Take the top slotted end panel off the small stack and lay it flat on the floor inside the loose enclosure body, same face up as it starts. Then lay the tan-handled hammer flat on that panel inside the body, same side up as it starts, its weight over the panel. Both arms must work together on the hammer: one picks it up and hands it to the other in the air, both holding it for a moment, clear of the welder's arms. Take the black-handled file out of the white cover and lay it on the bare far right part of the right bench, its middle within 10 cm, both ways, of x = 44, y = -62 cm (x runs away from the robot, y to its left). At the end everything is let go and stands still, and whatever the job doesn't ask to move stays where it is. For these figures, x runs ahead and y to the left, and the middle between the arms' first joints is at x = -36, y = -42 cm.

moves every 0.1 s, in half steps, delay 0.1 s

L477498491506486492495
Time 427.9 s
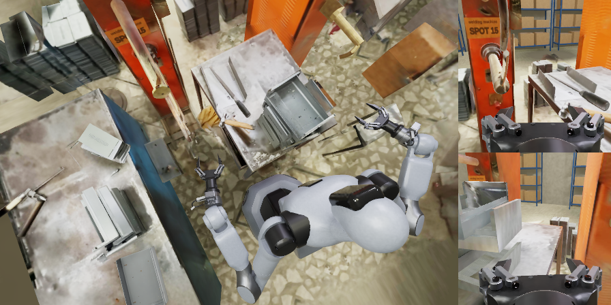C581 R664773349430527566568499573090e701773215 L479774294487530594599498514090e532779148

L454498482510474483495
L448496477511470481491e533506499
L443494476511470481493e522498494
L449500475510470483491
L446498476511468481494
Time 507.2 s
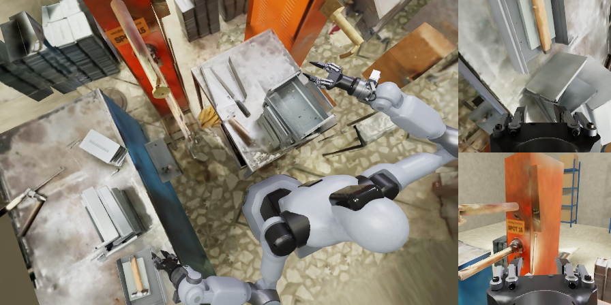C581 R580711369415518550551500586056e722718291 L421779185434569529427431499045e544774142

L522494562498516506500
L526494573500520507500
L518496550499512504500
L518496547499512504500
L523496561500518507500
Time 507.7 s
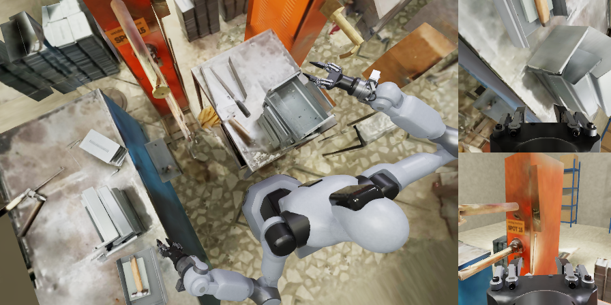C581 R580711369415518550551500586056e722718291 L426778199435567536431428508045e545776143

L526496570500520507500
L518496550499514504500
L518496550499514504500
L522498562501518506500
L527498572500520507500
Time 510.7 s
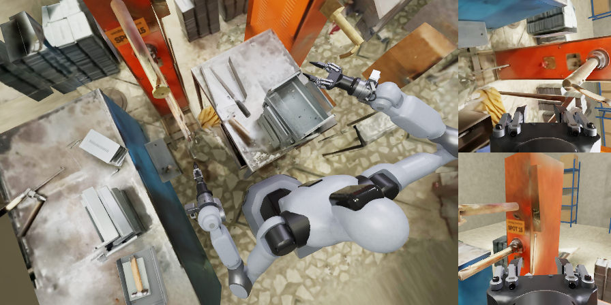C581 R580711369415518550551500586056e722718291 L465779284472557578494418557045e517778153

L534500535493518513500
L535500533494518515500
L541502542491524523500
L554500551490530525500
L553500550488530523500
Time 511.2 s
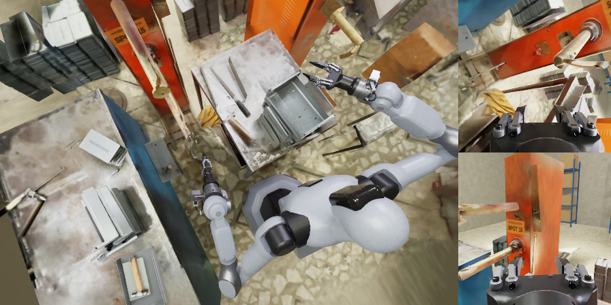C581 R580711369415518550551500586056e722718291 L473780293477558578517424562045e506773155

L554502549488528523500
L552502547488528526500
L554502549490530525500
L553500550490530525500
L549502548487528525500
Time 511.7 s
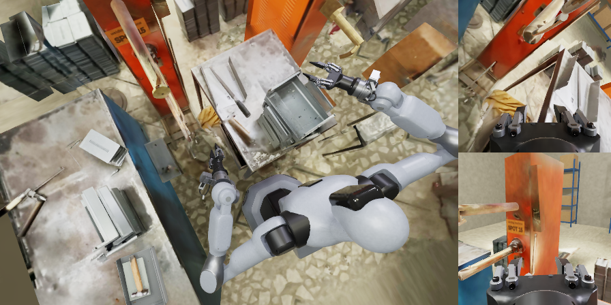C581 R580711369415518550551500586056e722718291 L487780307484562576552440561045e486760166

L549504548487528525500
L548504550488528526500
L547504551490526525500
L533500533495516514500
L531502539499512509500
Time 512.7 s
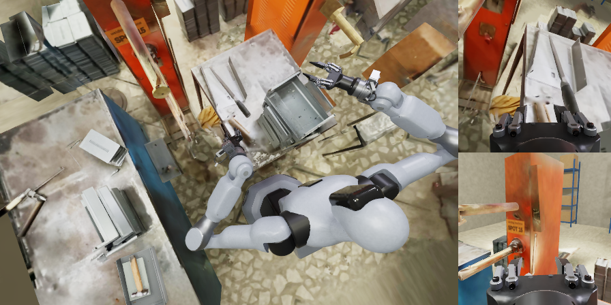C581 R580711369415518550551500586056e722718291 L506783329487568572582466547045e474763202

L536520560498506506500
L524514542e503502551
L520514544500500503507e500496547
L522518555502498504507
L528524560
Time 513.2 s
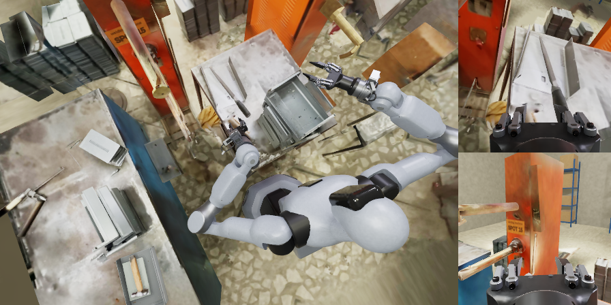C581 R580711369415518550551500586056e722718291 L512787342485567573584470545048e475766217

L518516543
L513512537502498501500
L513512534e505496531
L516514529e502492528
L508508526
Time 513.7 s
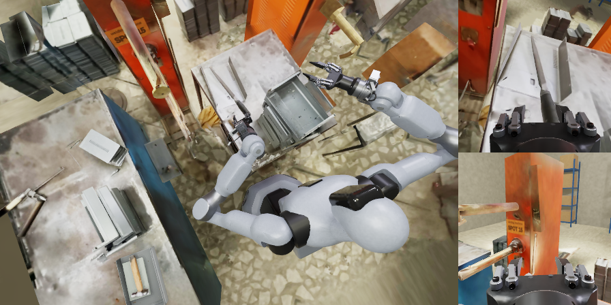C581 R580711369415518550551500586056e722718291 L517791353484566573584470546051e480770228

L509506521
L507506517503498500500
L507504515
L506508512e496490512
L505506514e495486514
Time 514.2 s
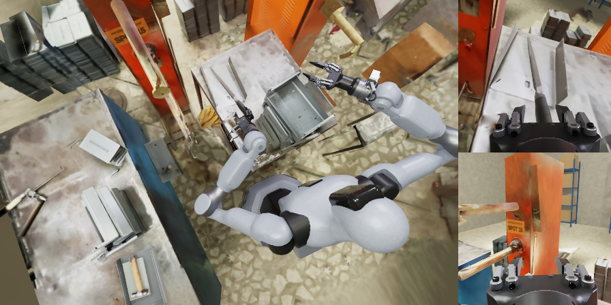C581 R580711369415518550551500586056e722718291 L519792358484565574583469546051e481770233

L502504514
L504504508
L502500504
hold
hold
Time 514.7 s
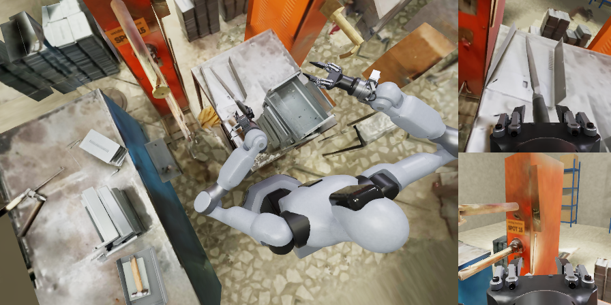C581 R580711369415518550551500586056e722718291 L520793359483565574583469546051e482769235

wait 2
L500526517
L498550533
L495568531
L496548519
L494538518499498502495
L496532522500500500495
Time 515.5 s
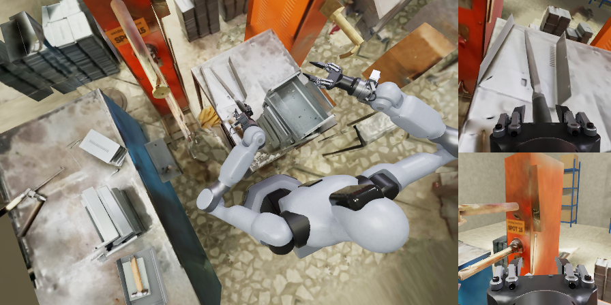C581 R580711369415518550551500586056e722718291 L519803367483564575583469546050e484771237

L496536519
L494528515
L496522512
L497518510
L497514508
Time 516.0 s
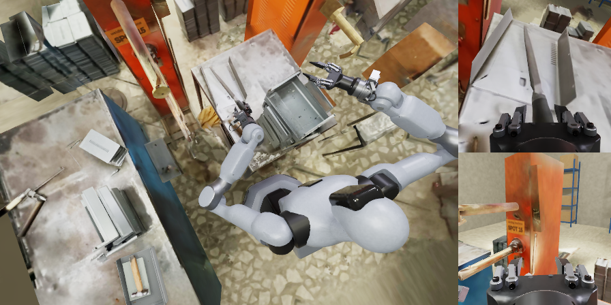C581 R580711369415518550551500586056e722718291 L518809371484565574583469546047e486772239

L497514508
L496512509
L497512508
L498508506
L500504503500500500460
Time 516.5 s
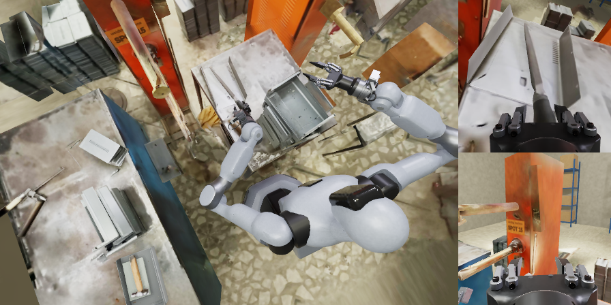C581 R580711369415518550551500586056e722718291 L518812373484565574583469546047e487773240

L499502502500500500460
L498502499499500502466
L497504498499498502471
L498504499499498502471e507508497
L498504499500500500471
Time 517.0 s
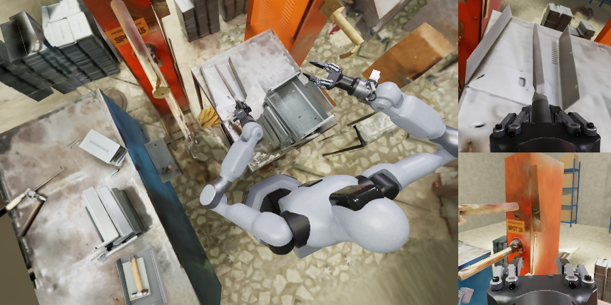C581 R580711369415518550551500586056e722718291 L518812374483565574583469546030e487773240

L498504499
L498504496
L498504496
L497504498
L497504498
L498504496
L498504496
L497504498
L497504498
L498504496
L498504496
L497504498
L497504498
L500460500
L502416504
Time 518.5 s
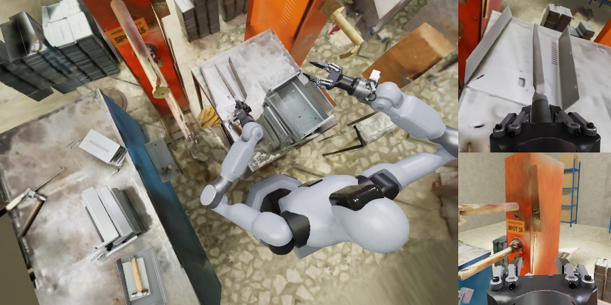C581 R580711369415518550551500586056e722718291 L518811373483566574583469546030e487773241

L518392530504514501490
L534400549506526499490
L535444550503528500490
L535474555503530500490
L537492551502532501490
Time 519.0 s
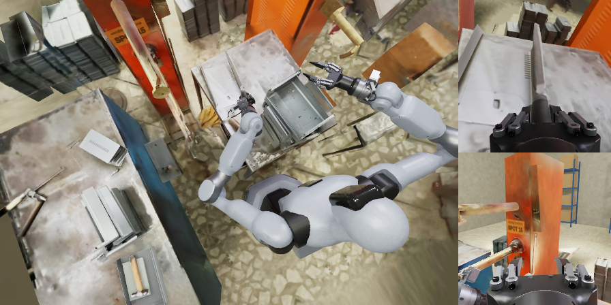C581 R580711369415518550551500586056e722718291 L526795381498565576590469530030e486766248

L534494552502532501490e485448534
L539494552502532501490e488438541
L536494553500532503490
L518498533499518502490
L524502532500514500490
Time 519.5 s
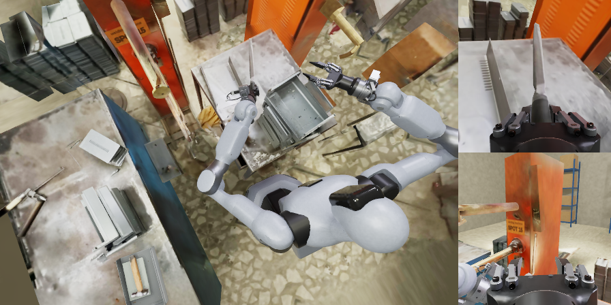C581 R580711369415518550551500586056e722718291 L537795393520565573595469502030e485755257

L542508540502522501490e510452541
L546506538502522501490e507444545
L535506540502518501490
L540514544502520501490
L547518541500520500490
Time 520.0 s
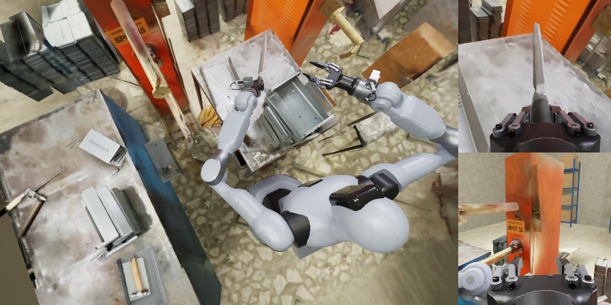C581 R580711369415518550551500586056e722718291 L548798402534565568594469484030e489747267

L523508526500510500490e517458534
L502518514e504462518
L495526511502502504490
L504534505
L507524507501502498490
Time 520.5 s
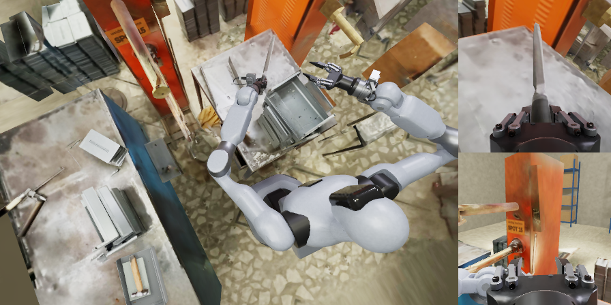C581 R580711369415518550551500586056e722718291 L553805407538566565592470476030e494741274

L506518505e507484510
L502514504e505478511
L499506504500502503490
L501502506
L501504506
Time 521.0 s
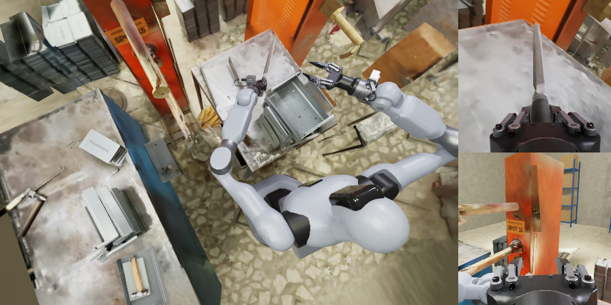C581 R580711369415518550551500586056e722718291 L554810407539566564592469475030e495740276

L500508503
L502510501e501488506
L503504502e501486506
hold
hold
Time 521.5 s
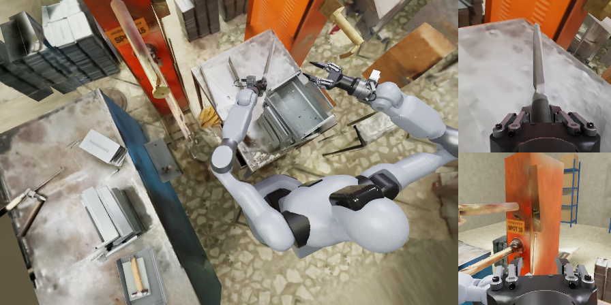C581 R580711369415518550551500586056e722718291 L554812408539565565592469475030e496739277

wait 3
L500500500500500500521
L500500500500500500521
L500500500500500500518
L500500500500500500506
hold
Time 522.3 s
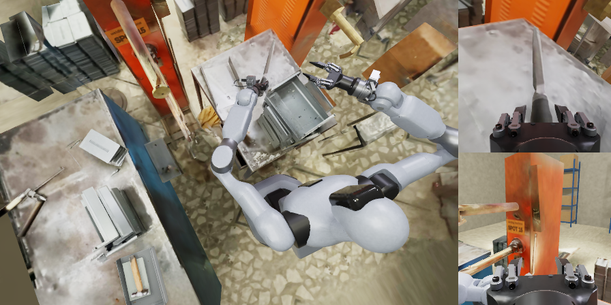C581 R580711369415518550551500586056e722718291 L554812408539565565592469475049e494738275

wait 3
L491454486
L481410469
L463394451503496500500
L458412435503490500500
L462452430500490500500
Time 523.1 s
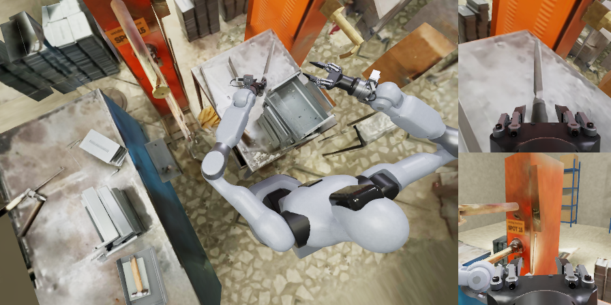C581 R580711369415518550551500586056e722718291 L546795399535565567593470480049e485732268

L471470437501490498500e452472443
L469480443501490498500e459472448
L474490457499494502500
L480492463500494500500
L482490467500492500500
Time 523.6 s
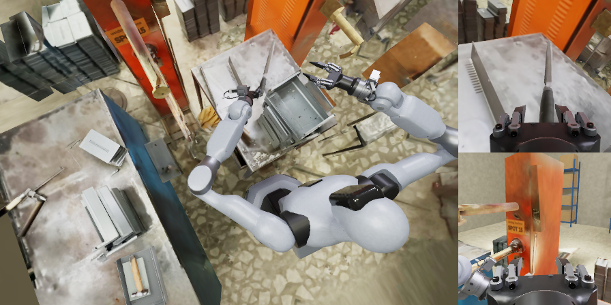C581 R580711369415518550551500586056e722718291 L538790386530565570594469488049e475727255

L479490470500494500500
L489488477500496500500e486480478
L486490482e490478483
L489494485500498500500
L489498485500496500500
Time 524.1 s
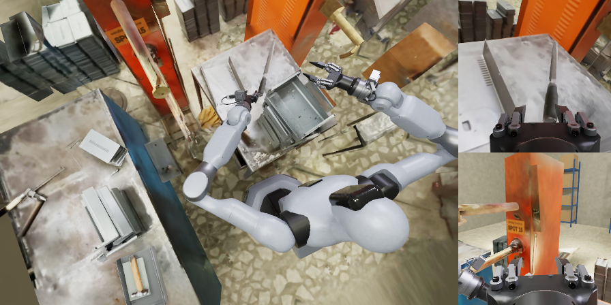C581 R580711369415518550551500586056e722718291 L534788381527565571595469492049e471724250

L491498486
L493498485500498500500
L489496487
L494498491e496482495
L498498496e498482499
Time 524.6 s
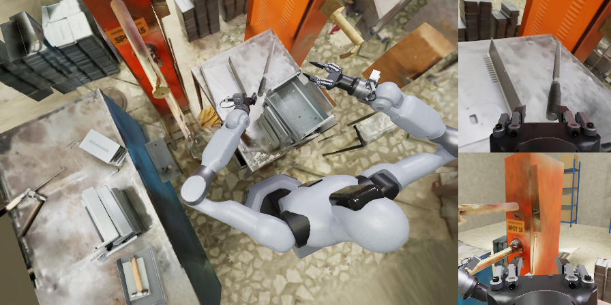C581 R580711369415518550551500586056e722718291 L532787378526565572595469494049e470724247

hold
hold
hold
hold
hold
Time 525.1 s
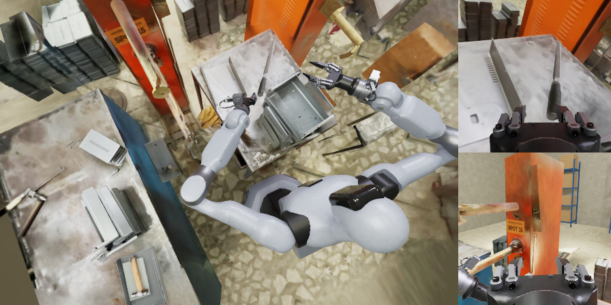C581 R580711369415518550551500586056e722718291 L532787378526565571595469494049e470722247

hold
hold
hold
hold
hold
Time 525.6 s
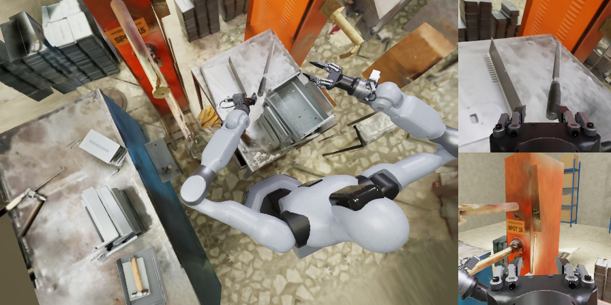C581 R580711369415518550551500586056e722718291 L532787378526565571595469494049e470722247

hold
hold
hold
hold
hold
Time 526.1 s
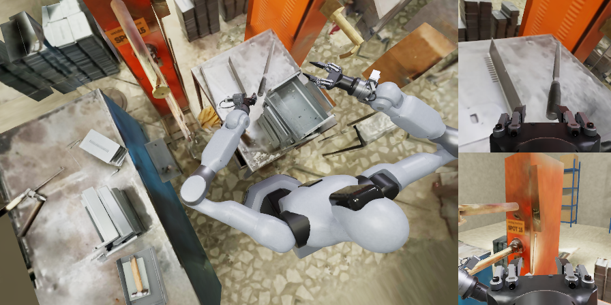C581 R580711369415518550551500586056e722718291 L532787378526565571595469494049e470722247

done
